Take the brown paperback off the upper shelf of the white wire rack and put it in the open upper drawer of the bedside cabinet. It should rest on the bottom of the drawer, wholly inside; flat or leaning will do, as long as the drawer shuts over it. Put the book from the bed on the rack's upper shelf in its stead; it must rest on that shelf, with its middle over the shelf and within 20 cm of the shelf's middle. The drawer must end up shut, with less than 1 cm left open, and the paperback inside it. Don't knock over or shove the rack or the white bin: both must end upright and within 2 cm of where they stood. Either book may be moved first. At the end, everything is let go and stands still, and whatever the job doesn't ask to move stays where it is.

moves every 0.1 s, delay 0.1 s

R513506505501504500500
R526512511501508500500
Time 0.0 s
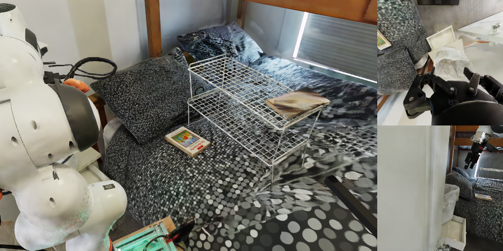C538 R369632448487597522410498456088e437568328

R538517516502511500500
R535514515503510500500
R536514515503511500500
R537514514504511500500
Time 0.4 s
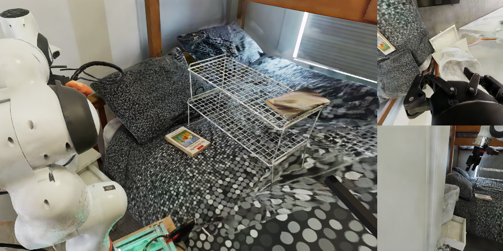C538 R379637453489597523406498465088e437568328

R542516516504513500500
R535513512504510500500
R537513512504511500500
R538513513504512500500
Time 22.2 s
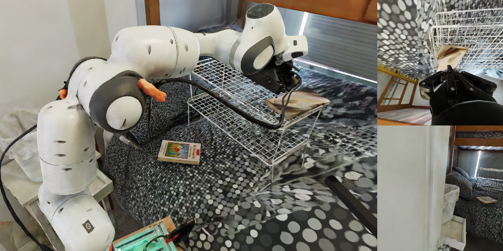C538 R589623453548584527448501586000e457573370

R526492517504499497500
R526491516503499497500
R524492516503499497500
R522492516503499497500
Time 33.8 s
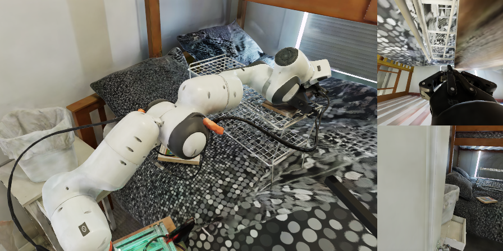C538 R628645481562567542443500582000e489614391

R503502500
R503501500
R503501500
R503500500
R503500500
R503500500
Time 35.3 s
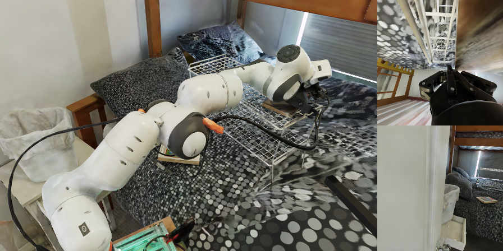C538 R626646480558572539444501583000e489613392

R476495519498497504500
R475496522499496503500
R473497522499496503500
R473498521498496503500
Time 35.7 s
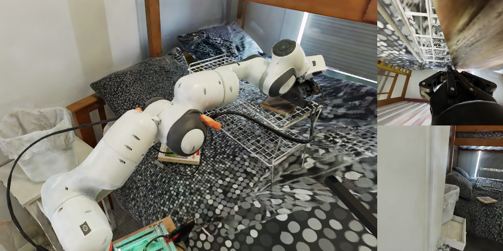C538 R621645487556573540441501581000e487613393

R471498518497496504500
R469499516497496506500
R468499514496496507500
R466500512496496508500
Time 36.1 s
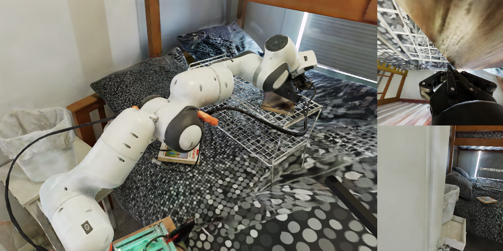C538 R614644493553574541438501578000e485612395

R465500511495496508500
R464500510495496508500
R462500508494496509500
R461500506494496509500
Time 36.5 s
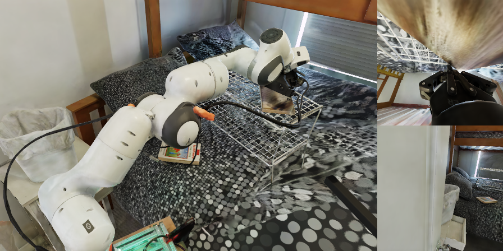C538 R606644497547579540435501576000e483610396

R460500504493496509500
R459501502493496509500
R459501500493497510500
R458501497493497510500
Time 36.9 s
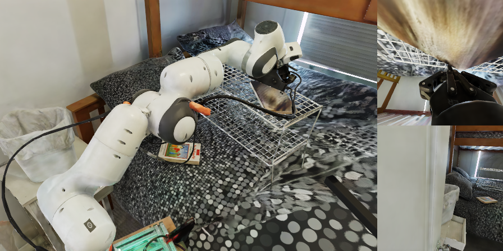C538 R597643500541584536432502574000e480607397

R458502494494497509500
R458502492495497507500
R457502489496497506500
R455502486497497505500
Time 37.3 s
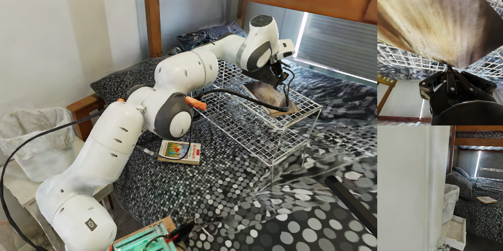C538 R588643500536587533430502572000e476602397

R464496488498497504500
R474490491499498503500
R483477493499498503500
R488466494498499504500
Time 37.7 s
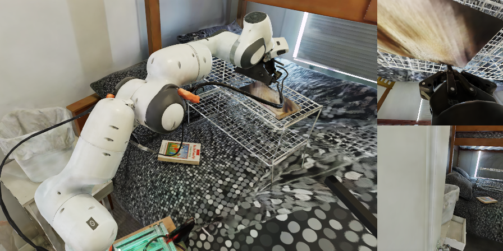C538 R583641499535588533430501571000e473597395

R491472495498499504500
R494479496
R498490498
R500498498
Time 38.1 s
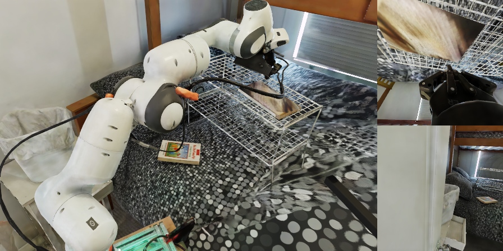C538 R580633498533589532429501571000e473597395

hold
hold
hold
hold
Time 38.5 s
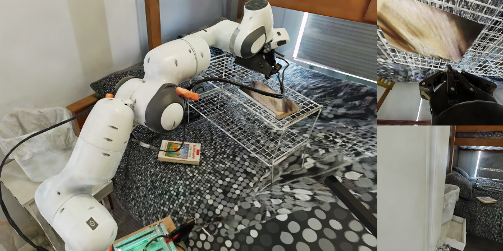C538 R580634498532589531429501571000e473597395

hold
hold
R499500502
R499501502
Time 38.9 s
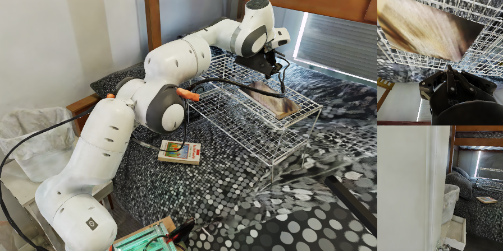C538 R580633498532590531429500571000e474597395

hold
hold
hold
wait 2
R504501496500501499540
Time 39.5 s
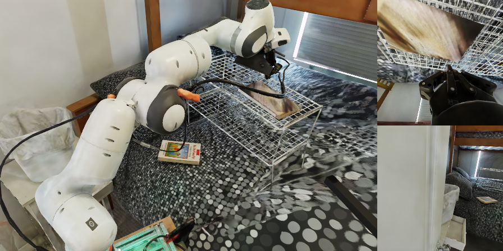C538 R580634498531590532429500571000e474598395

R508503493500503499540
R512505490501505499540
R515507488501506499540
R517508488501507498540
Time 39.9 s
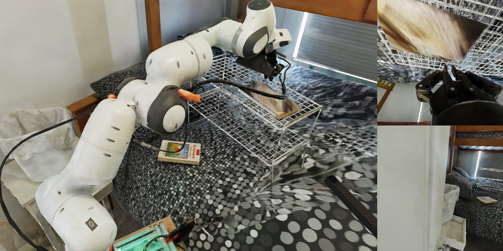C538 R582634496532590531431499572029e475598395

R518508488501507498540
R518508488500508498540
R517508488500508497540
R518507488501508497533
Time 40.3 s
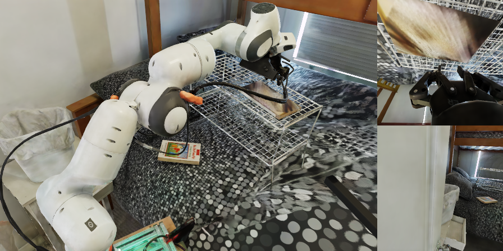C538 R587636493533590529436499576064e476599394

R518506489501507497524
R518507488501507497516
R518507487501507497507
R518507487501508497500
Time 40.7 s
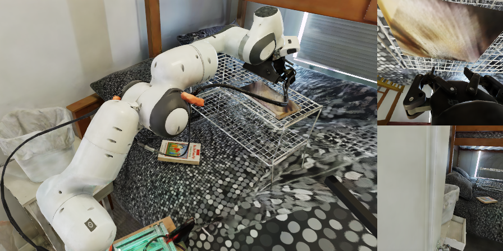C538 R592638490536589528441499581088e477600394

R518507487500508497500
R516510488500507498500
R514511490501506499500
R511508494501504499500
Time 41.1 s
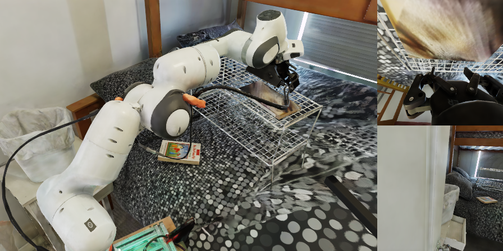C538 R595641486537589525445499584088e478601394

R508509496501503499500
R505508499
R504508500502502499500
R503509500
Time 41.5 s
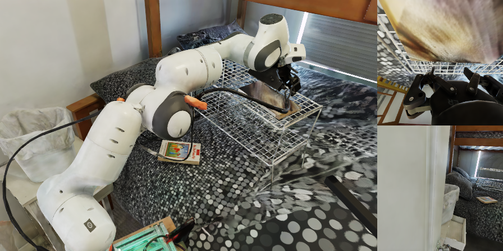C538 R596643486537590525446499584088e479602394

R502510500503501500500
R502511500503501501500
R501509500503501501500
R500506500503501501500
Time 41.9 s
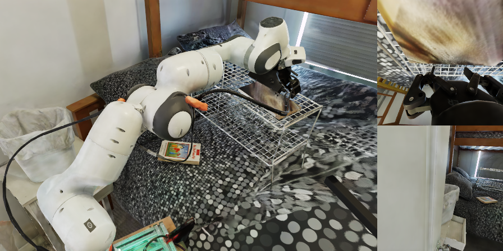C538 R597646485537590525447499585088e479602394

R500503501
R499501501
hold
R499501502
R499501502
R499501502
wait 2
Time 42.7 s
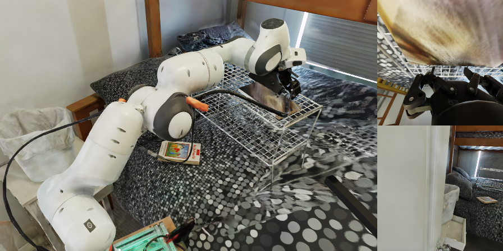C538 R597646486536590525447498585088e479603394

hold
hold
R498499498
R498498497
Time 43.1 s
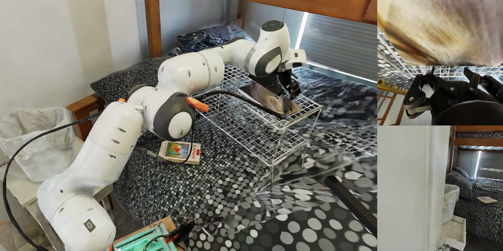C538 R597647486536589527447496585088e479602394

R497497497
R498497497
R498498498
hold
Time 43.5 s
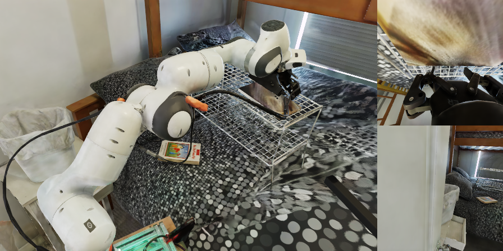C538 R597647486536589527447496585088e479601394

hold
R493501497498499502500
R487501493496499504500
R480501491496499504500
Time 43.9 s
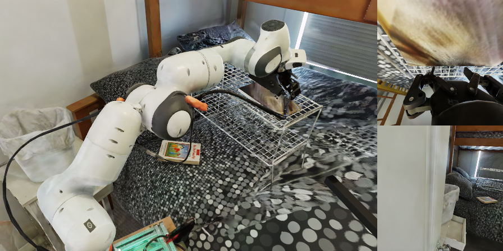C538 R596647485535590527448495585088e478600393

R475500489496499504500
R472499489497496503500
R471499490497494502500
R473500493497489501500
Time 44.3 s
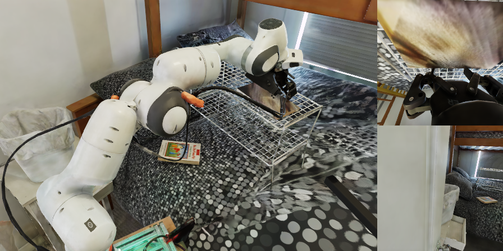C538 R591646484533591526446495584088e475596392

R475501496498485500500
R477502499498483500500
R477503500499482501500
R478503501499481501500
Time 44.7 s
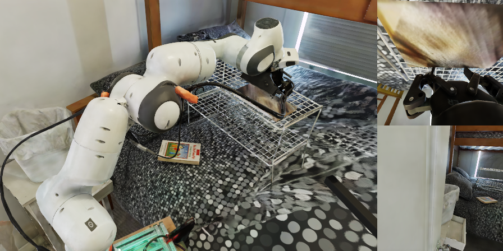C538 R585646483530591529436497577088e472591389

R480503501499481501500
R486502500500485500500
R487502499500486500500
R488502499500487500500
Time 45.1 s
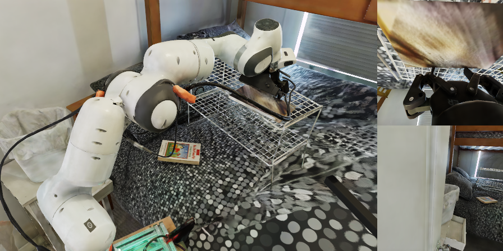C538 R580646484525591533426496567088e470588387

R488502499499487500500
R488501499499487500500
R488501499499487500500
R488501499499486501500
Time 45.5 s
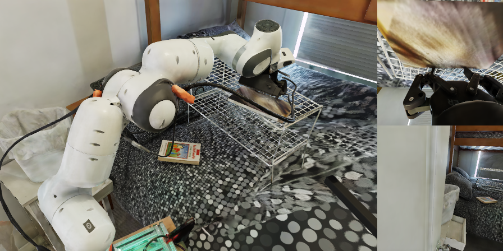C538 R577646484522591535419497559088e469587385

R491500498500489501500
R494500498500492501500
R496500497499495501500
R497500498499496501500
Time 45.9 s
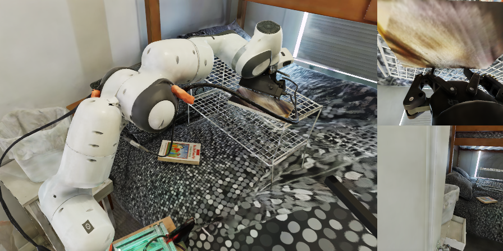C538 R576646484519591537415497553088e469586384

R497500498499497501500
R498500498499497501500
R498500498499497501500
R498500498499497501500
R498500498499497501500
R498500498
R498500498
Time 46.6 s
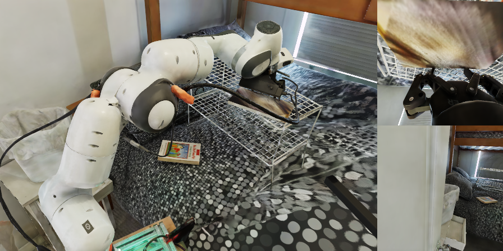C538 R575646484519591537414497552088e469586384

hold
hold
hold
hold
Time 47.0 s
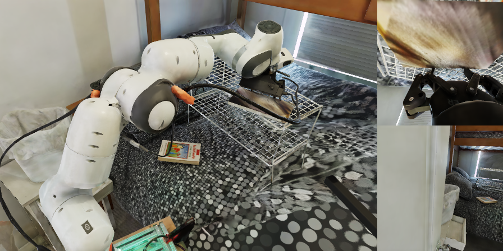C538 R575646483518591537414497550088e469585383

hold
R502486502500500500478
R503471503500500500478
R498460501497499495480
R494453500495497489490
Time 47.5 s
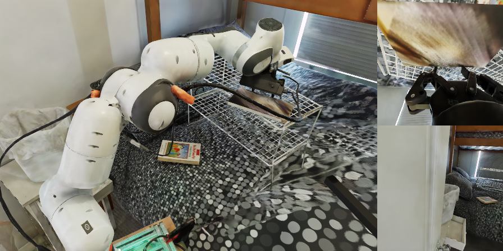C538 R574642483517592536413496549067e468584383

R487462495492495483500
R479473492490494479500
R475484487489494477500
R473489484489494476500
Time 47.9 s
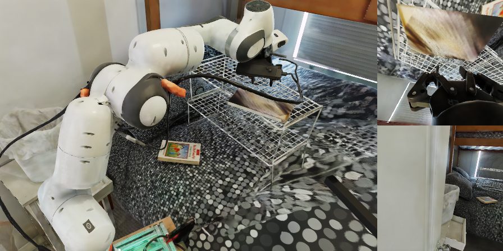C538 R569631482532590528410519540066e461579379

R471491481490494475500
R471490480490494475500
R469490479491493475500
R468489480492493476500
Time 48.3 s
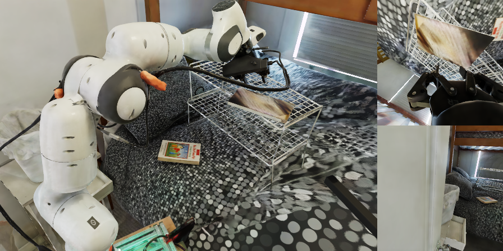C538 R562629478549585520415542530066e452573374

R468489481492492476500
R468488483493491476500
R468488484493491477500
R467488486494490477500
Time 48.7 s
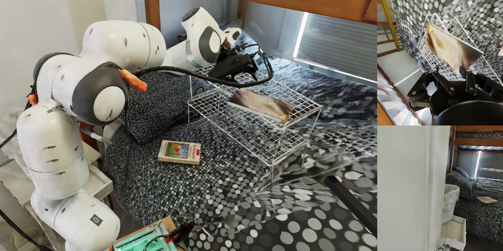C538 R553626471569571514427567514066e442568364

R467490487494490477500
R466491489494490477500
R464495490495490477500
R464497491496490477500
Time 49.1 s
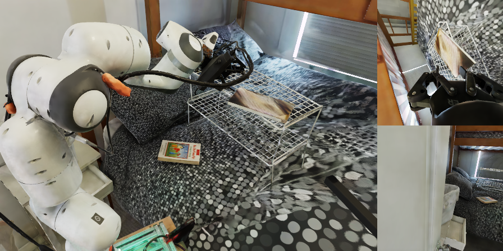C538 R546624467581556514443582501066e436566357

R465503492497490476500
R466508491498491476500
R468519493502492476500
R471526495505493477500
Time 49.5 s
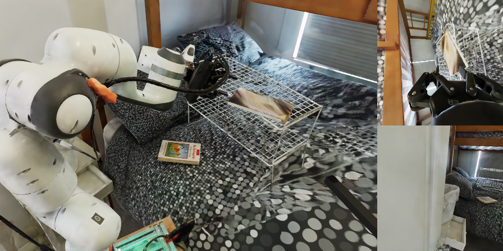C538 R538626464592535519466594491066e432565352

R477523499506495483500
R482522501507495486500
R486518505507496488500
R488517507507496489500
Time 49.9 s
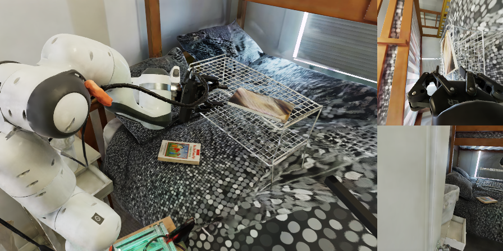C538 R533634461596518523484598493066e430565351

R489518509507496490500
R491515511506496493500
R494514512505496495500
R495512512505497496500
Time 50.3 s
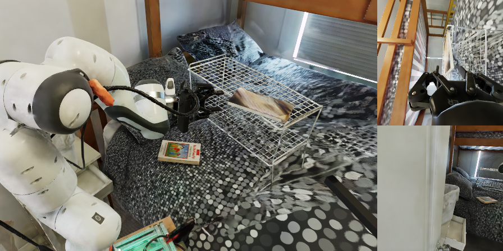C538 R531638461596508525493600495066e430565353

R496511512505497496500
R496512512505497496500
R496513513505497496500
R496513513504497496500
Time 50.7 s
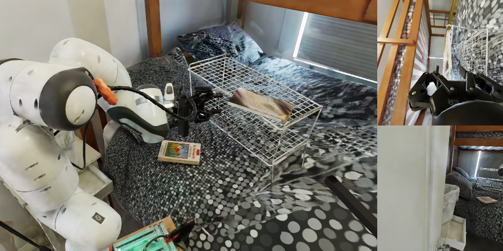C538 R531640460597503525498600497066e432565356

R496511513504497497500
R496508513504497499500
R496505513504497500500
R496503512503497500500
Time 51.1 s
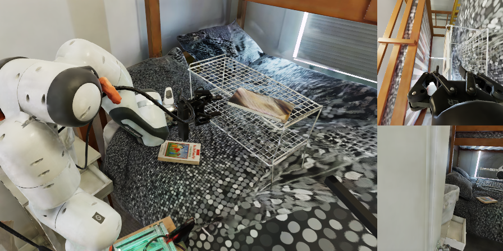C538 R531642460597501525500600497066e433566358

R496503512503496500500
R496503512503496500500
R496503512503497500500
R497504511503497501500
R497504511503497501500
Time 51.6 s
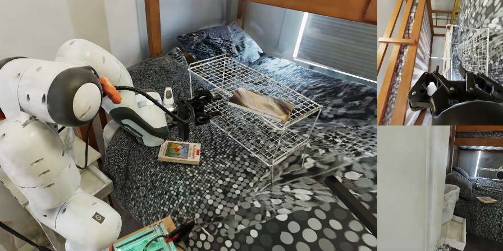C538 R531642461597500525501600497066e433566359

R496504511503497501500
R496504511503497501500
R496504511503497501500
R496504511503497501500
R507504515503497501500
R519504517503497501500
R529504517
R534504517
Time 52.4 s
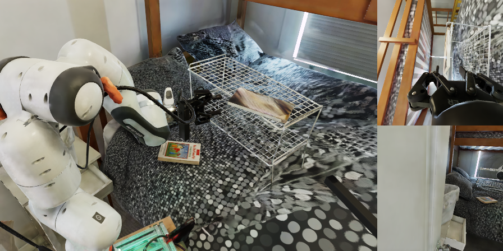C538 R533642463596499527502600499066e434566360

R533505516
R529505516
R525504514
R521504513
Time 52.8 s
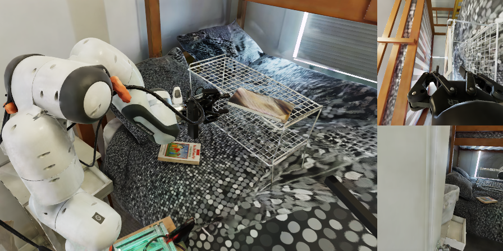C538 R540642465596498527502600499066e437567364

R517504511
R516504511
R515504510
R516503510
